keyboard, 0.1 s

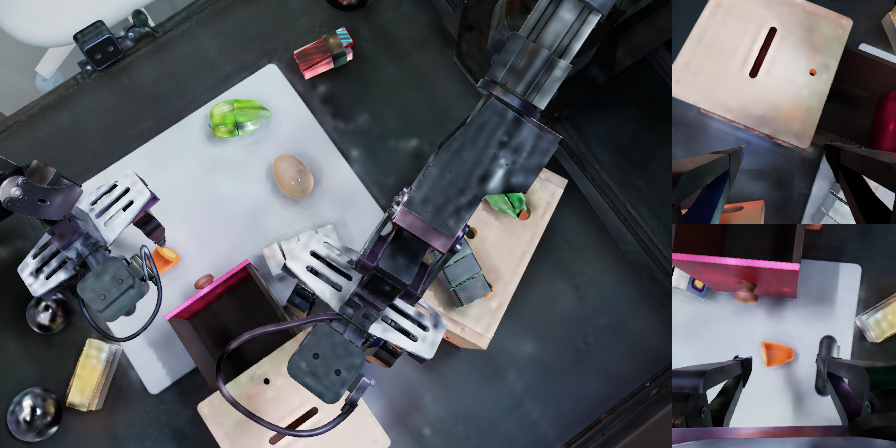R -221 718 92, 25 95 -20, -74 6 -67, 58. L 2 645 9, -32 87 -36, -83 -7 56, 57. Camera 794, 1 98 18, 100 -1 0

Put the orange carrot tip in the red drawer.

R> a1 s1 i1 L> a2 r1 w15 i1 q4 l1
